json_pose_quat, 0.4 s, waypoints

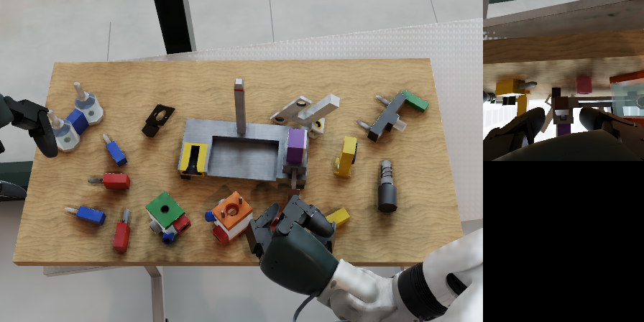R 273 -41 130, 86 -5 -51, 8 100 3, 37, tips -27 55 124, -26 99 122, -53 37 50. L 279 261 248, -34 -59 -73, 92 -37 -13, 51, tips 22 50 121, 24 109 118, 49 35 46. Camera 1 3 803, 46 3 -89, 1 -100 -3
{"right": {"position": [0.273, -0.041, 0.130], "rotation": [0.496, 0.040, 0.867, -0.008], "gripper": 0.037, "thumb": [-0.027, 0.055, 0.124], "index": [-0.026, 0.099, 0.122], "middle": [-0.053, 0.037, 0.050]}, "left": {"position": [0.279, 0.261, 0.248], "rotation": [0.152, 0.759, 0.540, -0.331], "gripper": 0.051, "thumb": [0.022, 0.050, 0.121], "index": [0.024, 0.109, 0.118], "middle": [0.049, 0.035, 0.046]}}

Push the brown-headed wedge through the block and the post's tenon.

{"right": {"position": [0.291, -0.041, 0.119], "rotation": [0.504, 0.031, 0.863, -0.004], "gripper": 0.034}, "left": {"position": [0.280, 0.261, 0.248], "gripper": 0.056, "thumb": [0.022, 0.051, 0.121], "index": [0.023, 0.108, 0.118]}}
